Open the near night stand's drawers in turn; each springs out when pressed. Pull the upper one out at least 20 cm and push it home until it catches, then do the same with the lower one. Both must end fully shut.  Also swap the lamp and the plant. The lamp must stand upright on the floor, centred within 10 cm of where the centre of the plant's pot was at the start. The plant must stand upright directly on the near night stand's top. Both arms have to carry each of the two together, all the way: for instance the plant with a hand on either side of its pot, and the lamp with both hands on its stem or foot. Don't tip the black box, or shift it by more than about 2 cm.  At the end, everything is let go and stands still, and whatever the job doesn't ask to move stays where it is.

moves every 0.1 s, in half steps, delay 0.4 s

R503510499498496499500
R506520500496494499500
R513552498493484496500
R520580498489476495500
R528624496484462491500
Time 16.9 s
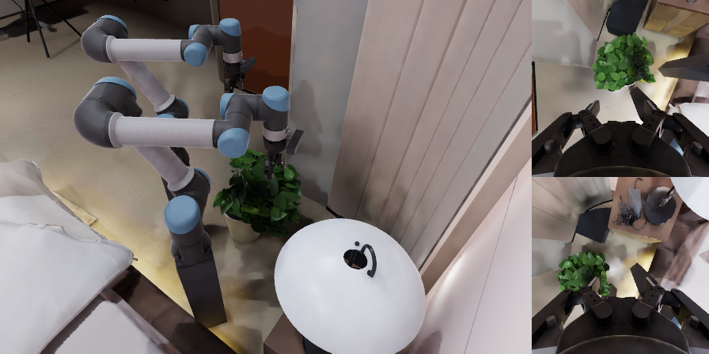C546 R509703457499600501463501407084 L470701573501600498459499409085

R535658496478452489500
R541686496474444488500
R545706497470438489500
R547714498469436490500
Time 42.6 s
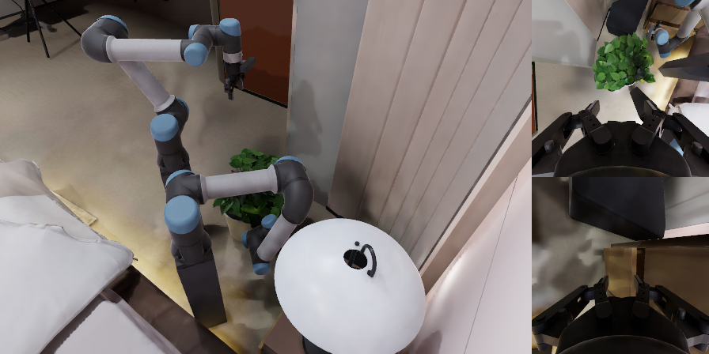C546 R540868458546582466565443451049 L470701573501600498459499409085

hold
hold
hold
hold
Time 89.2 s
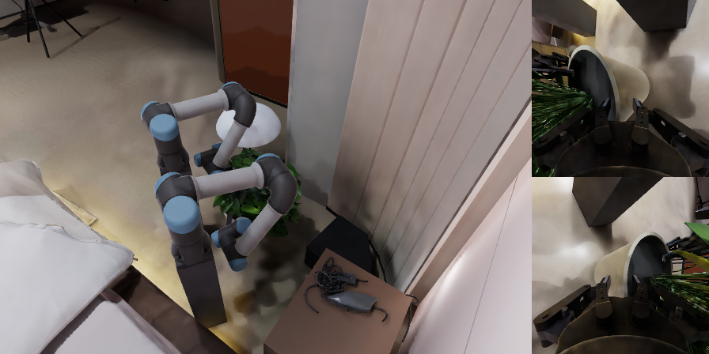C546 R465871529484575564513438577043 L456873579527578444459562567044

R502498494502500501473 L501498503500500500478
R503498497502500501473 L501498503500500500478
R503498497502500501473 L503498503500500500478
R501498496 L503498503
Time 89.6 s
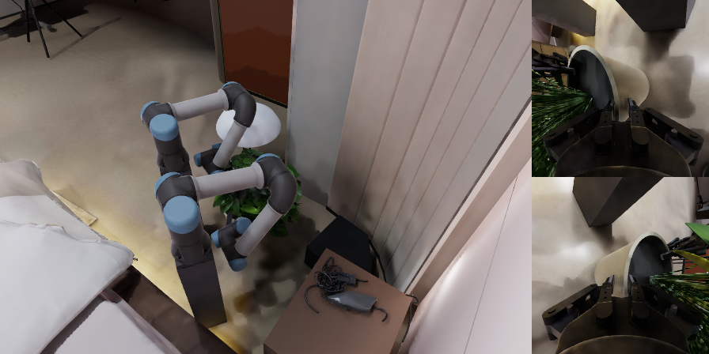C546 R465871529484576563514438577026 L456873580527579445458562567022

L503498503
L503498503
L505498504
R501494498 L505492504
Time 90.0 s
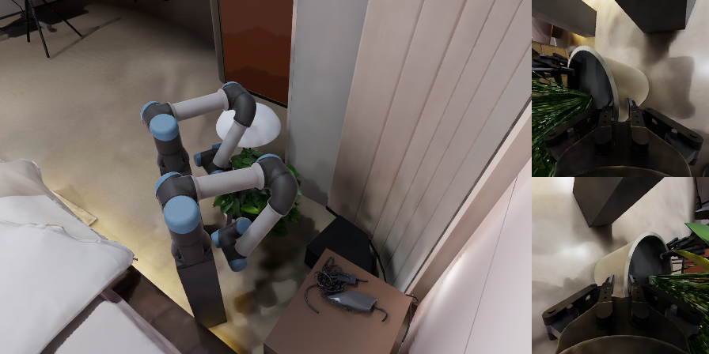C546 R465871529484575564514438577026 L456873579527579444458562567022

R501488498 L505484504
R501474498 L505472504
R503462499 L505460504
R506454500 L507454504
R506452500 L506450506
R508462500 L508460507
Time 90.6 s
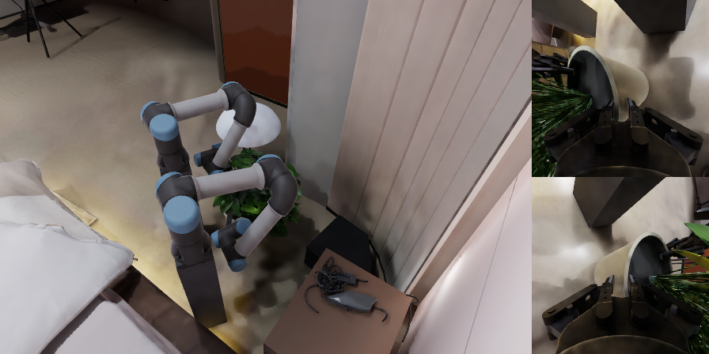C546 R464871529483575564514438577026 L455872579526578444458562566022

R508472500 L508470507
R508482500 L508482507
R508488500 L506488506
R508492500 L506492506
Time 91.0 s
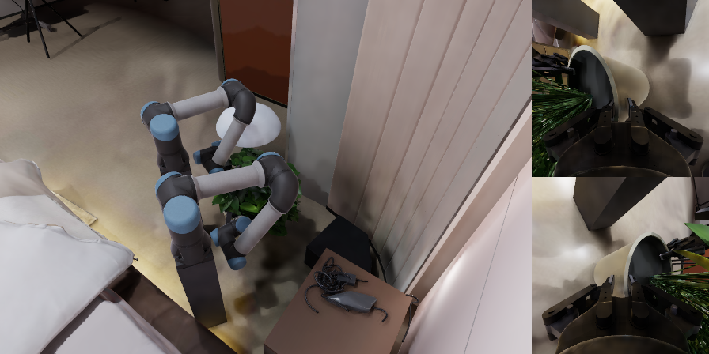C546 R464867528483575564514438577026 L455868579526578444458562566022

R508494500 L506494506
R510494501 L506494506
R510494501 L508494507
R510494501 L508494507
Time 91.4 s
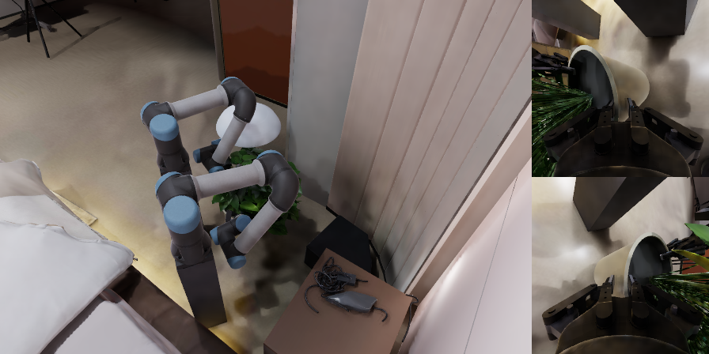C546 R464864528483575564514438577026 L455866579526578444458562566022

R510496501 L508494507
R508496500 L506496506
R508496500 L506496506
R508496500 L506496506
R508496500 L506496506
R508496500 L506496506
R511492499 L509490505
R511486497 L510486503
R518474491 L516474495
R524464482 L525464487
R535450469 L538450472
R545440457 L548438461
R556426440 L559426445
R564416428501502498490 L569414434
R570410417 L576408423501502496490
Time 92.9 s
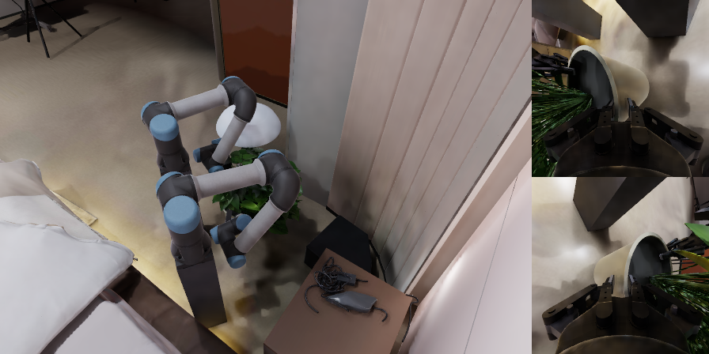C546 R465862527483575564514438577026 L456863578526578444458562566022

R574404412501504498490 L581402416
R575404406 L583402411501504496490
R576402404 L583400409
R575404402499504497490 L582400406
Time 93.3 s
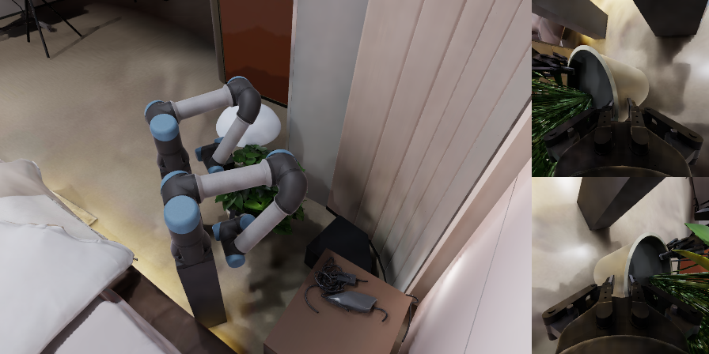C546 R471854521483575564514438577026 L462856572526579444457561566021

R573404399 L580402404501504496490
R572404399499504497490 L579402401
R570404396499504497490 L577402401501504498490
R566406397501506498490 L575404400
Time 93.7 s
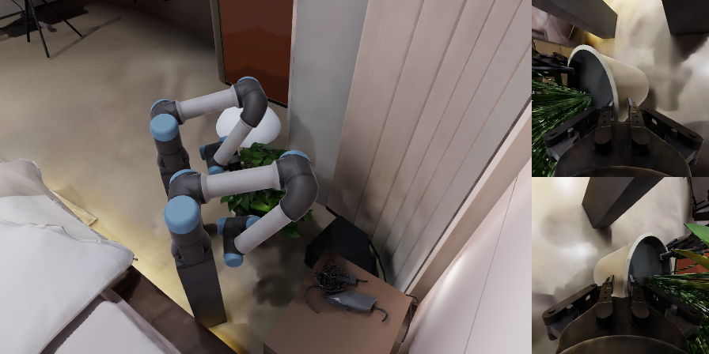C546 R479843510484575564515437577026 L471845561526579444459562567021

R564408396 L571404401501504498490
R559412399 L567408401
R554414400501506498490 L562410402501506498490
R550416400 L558412403
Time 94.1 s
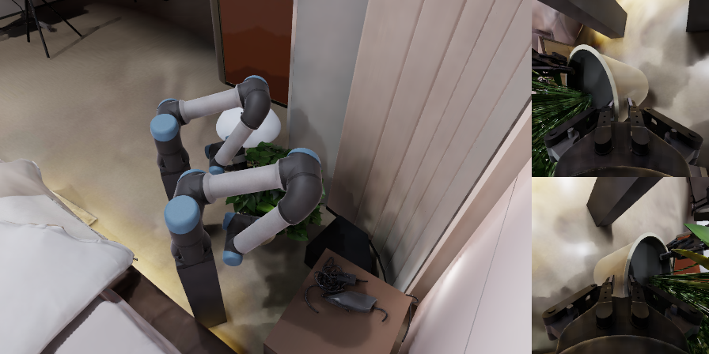C546 R487832499485575564516438577026 L480834550525579443460561568021

R546416401499506497490 L553414404501506498490
R542418400499506497490 L549416404501506498490
R537420401498506499490 L547416404501506498490
R533420401498506499490 L543416404501506498490
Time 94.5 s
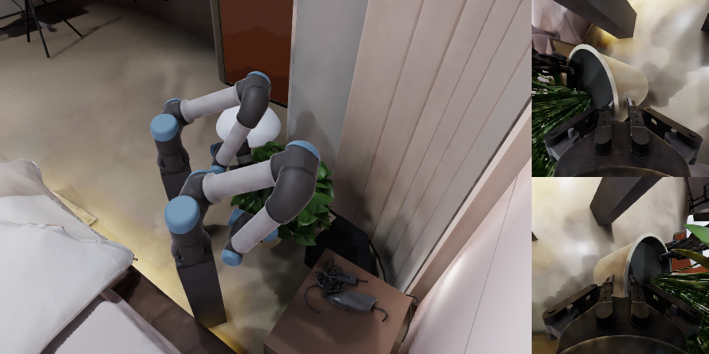C546 R494822487486575565518437576026 L488823538524579443461561569020

R531420401498506499490 L541416404499506497490
R527420401499508497490 L536416404499506497490
R523418400499508497490 L534414404499506497490
R520418402499508497490 L532412403499508497490
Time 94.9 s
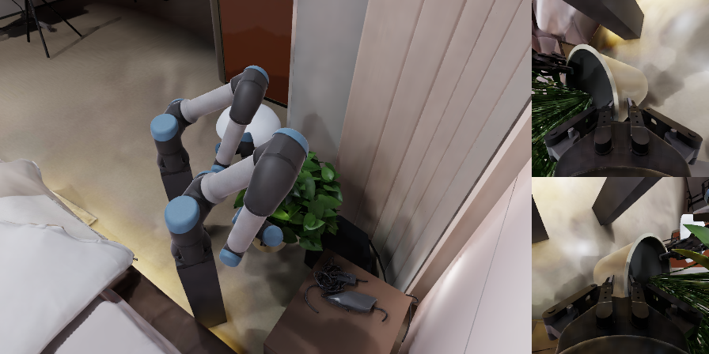C546 R499812475487575565519437576026 L494814527522579443462561570020

R518416401499508497490 L530412403499508497490
R516414402499508497490 L530408405499508497490
R516412402499508497490 L528406404499508497490
R513408404499508497490 L527402406499508497490
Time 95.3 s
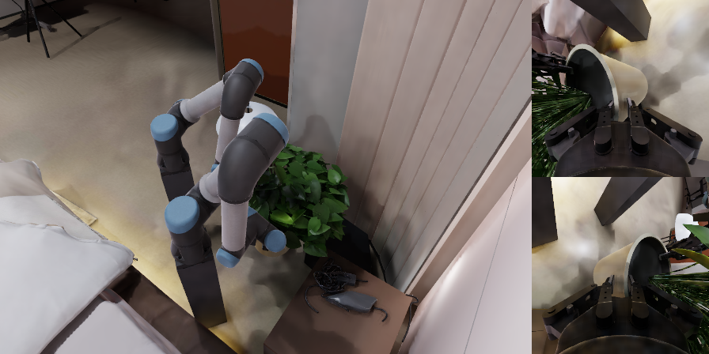C546 R501803464489575565522438575026 L498805516521579442464561571020

R513406404499508497490 L527398406499508496490
R513400406499508497490 L529394406499508496490
R515396406499510497490 L529390406499510496490
R517388407499510497490 L531382407499510497490
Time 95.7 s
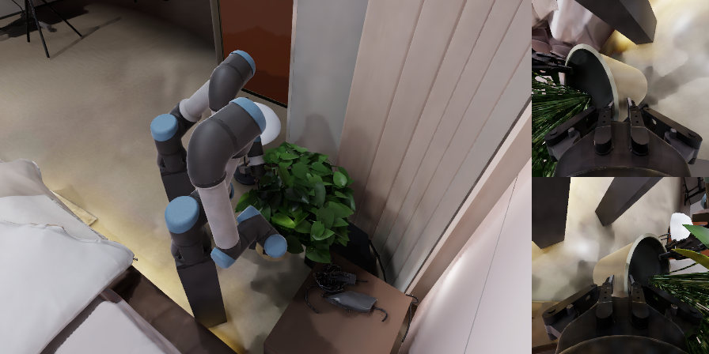C546 R503793453491575566524438574026 L501795505519579442466561572019

R517384407499510497490 L533376408499510497490
R519378407498510499490 L535370408499510497490
R519374407498510499490 L537366409497510497490
R520374408498510499490 L539364408497510497490
